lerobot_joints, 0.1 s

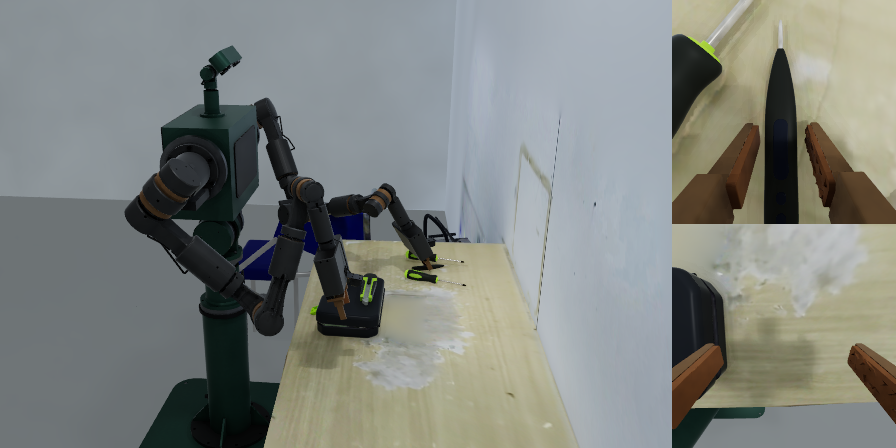R joints 136 -95 69 116 13 -147 -148, 390 -372 136, 25 0 -97, 0 -100 0, 71. L joints -115 -118 126 -73 32 96 -59, 592 164 18, 45 19 -87, 39 -92 0, 26. Camera 519 -1773 848, -10 93 -34, 99 11 0
{"right_j1.pos": 136.1, "right_j2.pos": -94.7, "right_j3.pos": 68.8, "right_j4.pos": 116.3, "right_j5.pos": 12.7, "right_j6.pos": -146.6, "right_j7.pos": -148.4, "right_grip.pos": 99, "left_j1.pos": -115.1, "left_j2.pos": -118.3, "left_j3.pos": 126.5, "left_j4.pos": -73.4, "left_j5.pos": 32.4, "left_j6.pos": 96.2, "left_j7.pos": -59.5, "left_grip.pos": 35}

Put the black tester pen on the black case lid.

{"right_j1.pos": 135.9, "right_j2.pos": -95.0, "right_j3.pos": 68.6, "right_j4.pos": 116.5, "right_j5.pos": 12.5, "right_j6.pos": -146.4, "right_j7.pos": -148.1, "right_grip.pos": 100, "left_j1.pos": -115.1, "left_j2.pos": -118.3, "left_j3.pos": 126.5, "left_j4.pos": -73.4, "left_j5.pos": 32.4, "left_j6.pos": 96.2, "left_j7.pos": -59.5, "left_grip.pos": 0}
